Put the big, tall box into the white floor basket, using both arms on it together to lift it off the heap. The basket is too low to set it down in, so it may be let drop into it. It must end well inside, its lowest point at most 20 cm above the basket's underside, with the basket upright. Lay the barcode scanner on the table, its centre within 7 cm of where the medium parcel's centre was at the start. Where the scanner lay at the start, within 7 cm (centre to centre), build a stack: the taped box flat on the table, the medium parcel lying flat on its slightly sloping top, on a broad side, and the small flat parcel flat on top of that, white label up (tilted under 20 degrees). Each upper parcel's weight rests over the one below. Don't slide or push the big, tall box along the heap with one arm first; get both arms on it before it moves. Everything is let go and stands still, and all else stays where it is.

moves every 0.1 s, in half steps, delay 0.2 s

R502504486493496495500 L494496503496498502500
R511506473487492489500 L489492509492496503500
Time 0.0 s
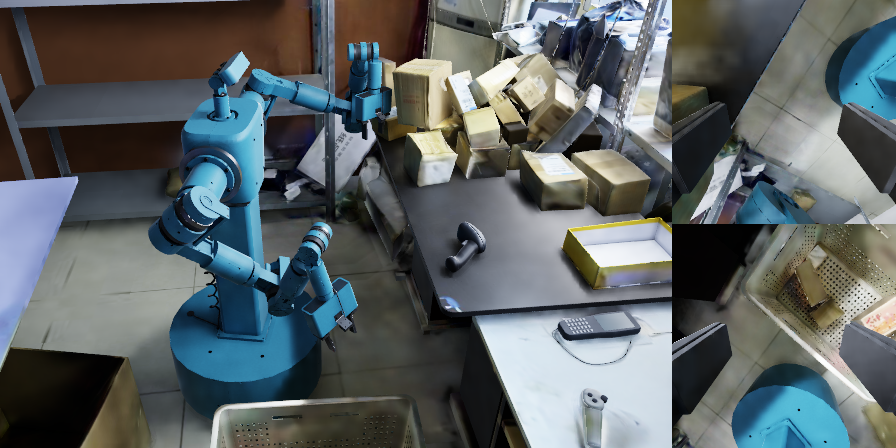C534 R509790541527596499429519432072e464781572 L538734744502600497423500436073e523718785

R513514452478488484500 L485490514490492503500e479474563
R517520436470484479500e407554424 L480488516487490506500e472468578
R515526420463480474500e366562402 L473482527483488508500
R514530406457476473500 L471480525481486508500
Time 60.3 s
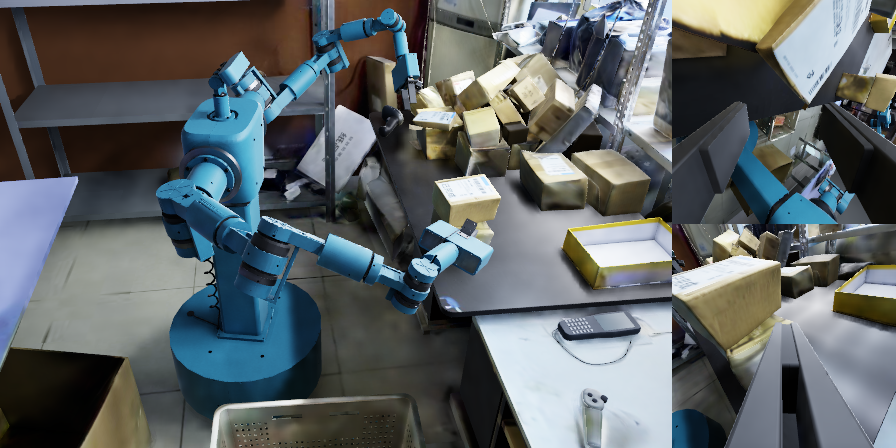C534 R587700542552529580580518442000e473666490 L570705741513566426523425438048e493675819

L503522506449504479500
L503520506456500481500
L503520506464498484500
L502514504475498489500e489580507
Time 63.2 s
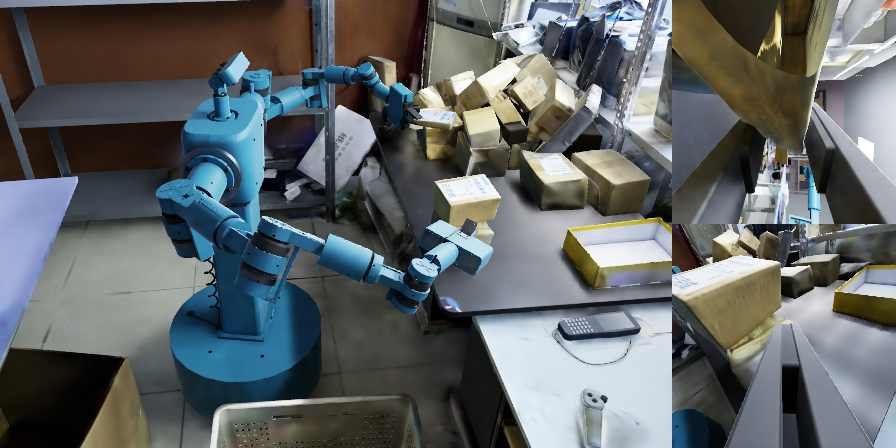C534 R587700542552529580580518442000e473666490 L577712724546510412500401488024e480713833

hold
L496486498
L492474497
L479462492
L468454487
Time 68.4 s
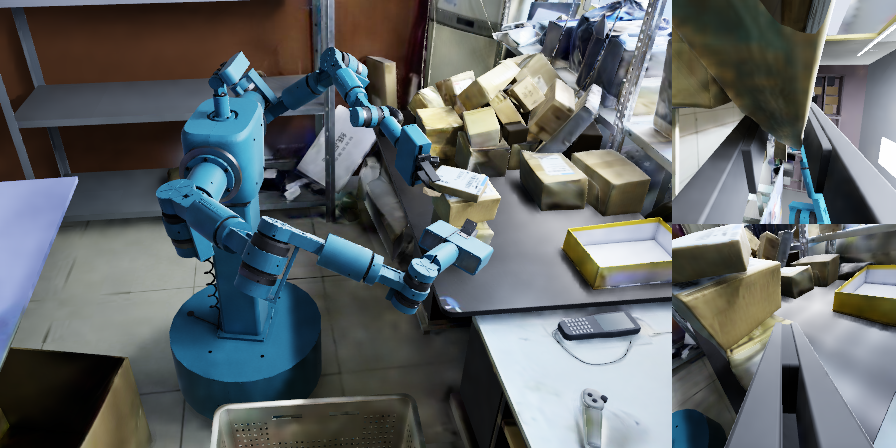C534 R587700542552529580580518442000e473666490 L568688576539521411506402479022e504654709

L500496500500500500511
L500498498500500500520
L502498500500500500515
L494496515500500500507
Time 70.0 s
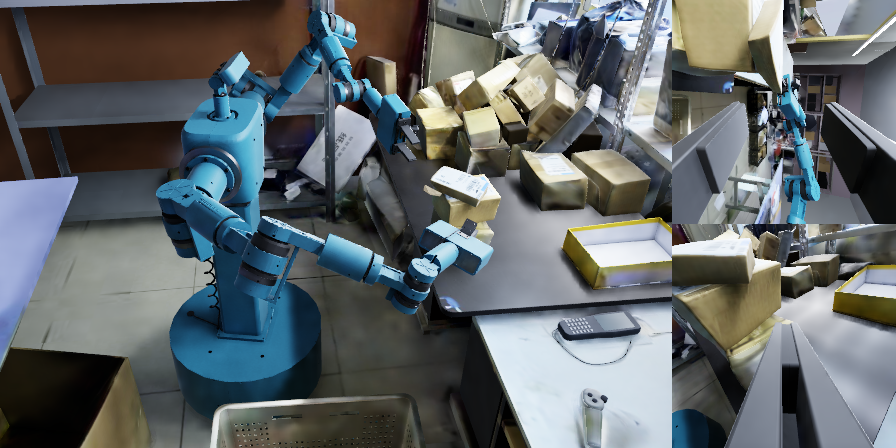C534 R587700542552529580580518442000e473666490 L556677602540521411506402479049e494631731

hold
hold
R500500500502502500540
R500500500502500500540
R500500500500500500540
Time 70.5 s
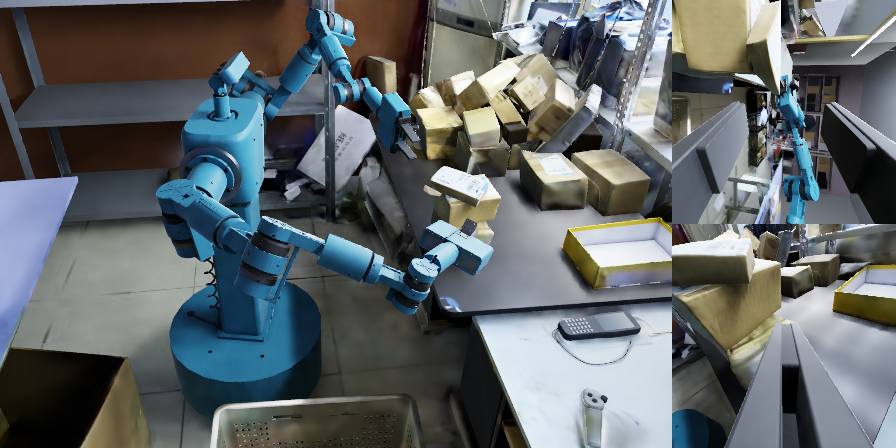C534 R587700542552529580579518442005e473666490 L556677603540521411505402479049e493630730

R502502500498500500540
R500500500500500500531
R500500498500500500515
hold
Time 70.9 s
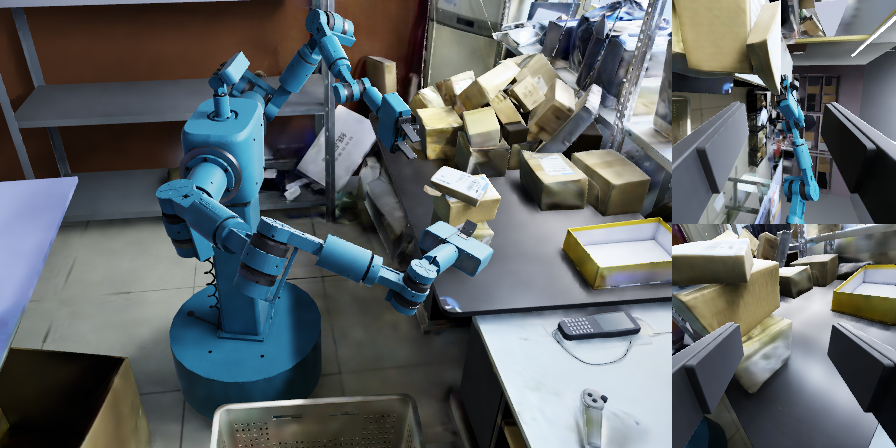C534 R587700541553529580579518442063e473666490 L556677603540521411505402479049e493630730

hold
hold
hold
hold
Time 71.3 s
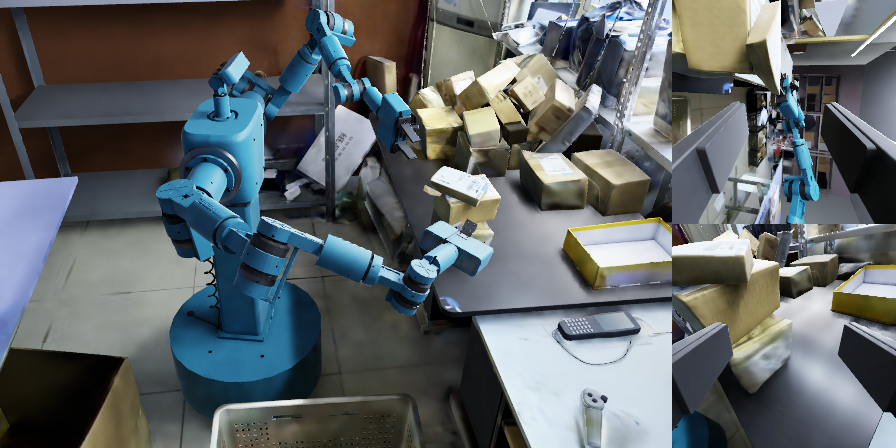C534 R587700541553529580579518442071e473666490 L556677603540521411505402479049e493630730

hold
hold
hold
hold
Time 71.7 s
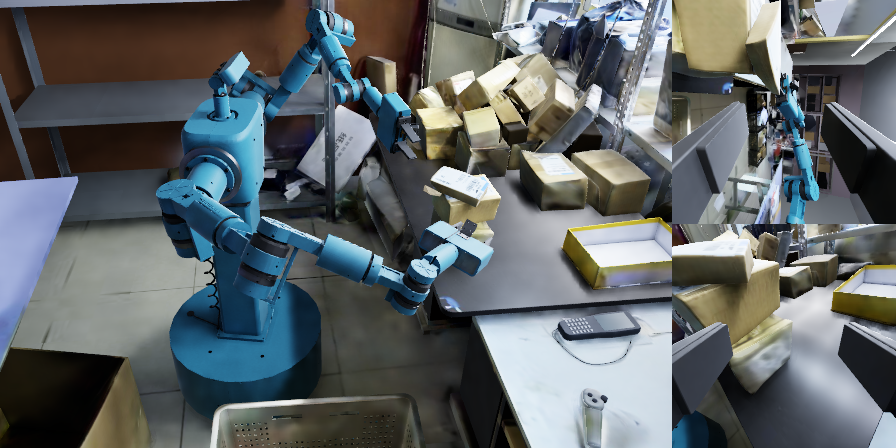C534 R587700541553529580579518442071e473666490 L556677603540521411505402479049e493630730

hold
hold
hold
hold
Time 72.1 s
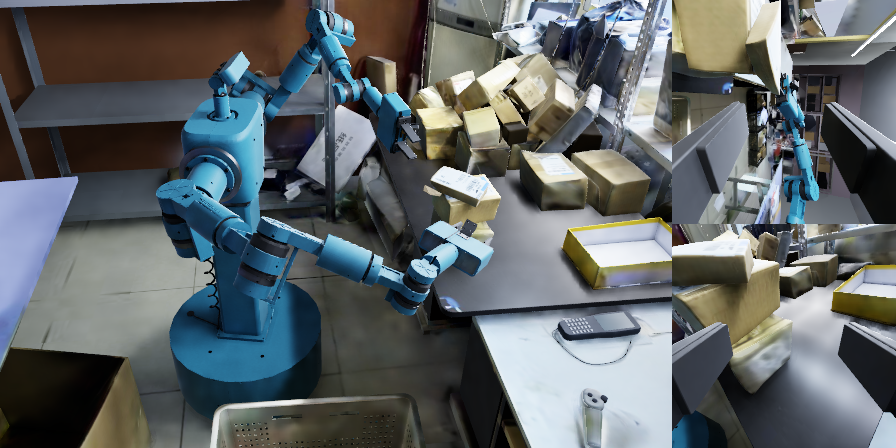C534 R587700541553529580579518442071e473666490 L556677603540521411505402479049e493630730

hold
hold
hold
hold
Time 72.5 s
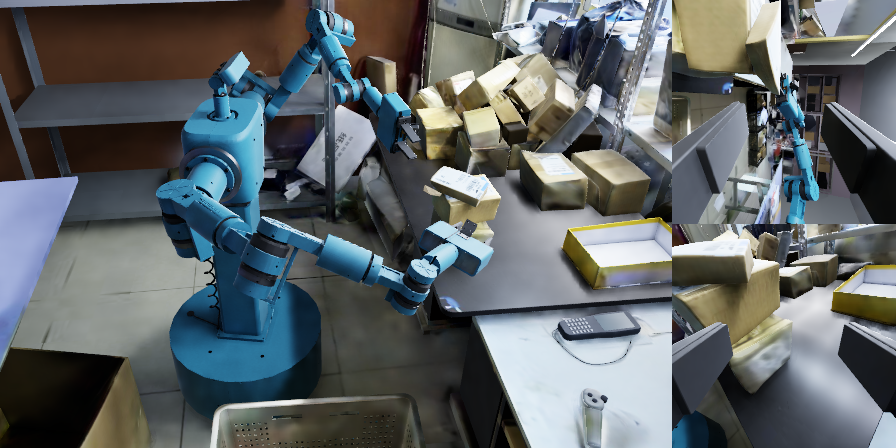C534 R587700541553529580579518442071e473666490 L556677603540521411505402479049e493630730

done
